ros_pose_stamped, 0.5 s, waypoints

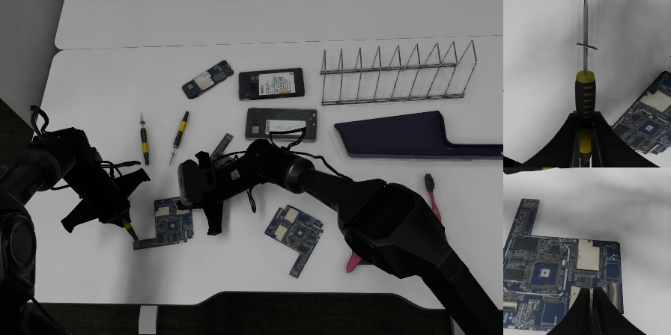R 302 218 14, -14 77 -63, 98 21 5, 3. L 260 323 57, -16 -8 -98, 62 -78 -4, 9. Camera -4 4 858, 41 9 -91, 4 -100 -8
right_pose: {position: {x: 0.3019, y: 0.2177, z: 0.0142}, orientation: {x: -0.556, y: -0.710, z: -0.289, w: 0.322}}
right_gripper: {position: 0.0027}
left_pose: {position: {x: 0.2596, y: 0.3228, z: 0.0567}, orientation: {x: 0.939, y: 0.331, z: -0.087, w: 0.012}}
left_gripper: {position: 0.0087}

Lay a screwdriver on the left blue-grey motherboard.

right_pose: {position: {x: 0.2990, y: 0.2139, z: 0.0022}, orientation: {x: -0.561, y: -0.711, z: -0.278, w: 0.320}}
right_gripper: {position: 0.0021}
left_pose: {position: {x: 0.2555, y: 0.2582, z: 0.0549}, orientation: {x: 0.692, y: 0.717, z: -0.068, w: 0.045}}
left_gripper: {position: 0.0034}
